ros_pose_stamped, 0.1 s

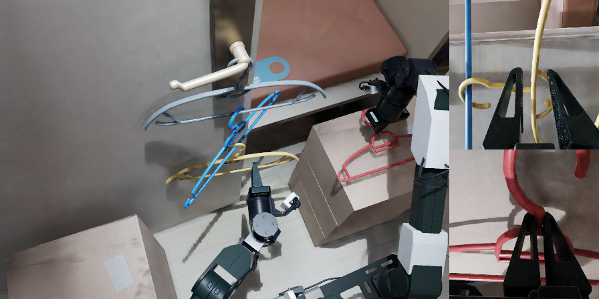R 392 -522 143, -7 1 -100, -6 -100 -1, 6. L 399 -131 166, 95 -30 0, 1 3 -100, 20. Camera 78 87 1119, 39 -16 -91, -38 -93 0
right_pose: {position: {x: 0.3916, y: -0.5217, z: 0.1425}, orientation: {x: -0.999, y: 0.032, z: 0.035, w: 0.005}}
right_gripper: {position: 0.0064}
left_pose: {position: {x: 0.3988, y: -0.1306, z: 0.1663}, orientation: {x: -0.408, y: 0.577, z: -0.565, w: 0.426}}
left_gripper: {position: 0.0203}

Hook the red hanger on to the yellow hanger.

right_pose: {position: {x: 0.3919, y: -0.5219, z: 0.1428}, orientation: {x: -0.999, y: 0.032, z: 0.034, w: 0.005}}
right_gripper: {position: 0.0000}
left_pose: {position: {x: 0.3916, y: -0.1303, z: 0.1664}, orientation: {x: -0.407, y: 0.580, z: -0.563, w: 0.425}}
left_gripper: {position: 0.0212}
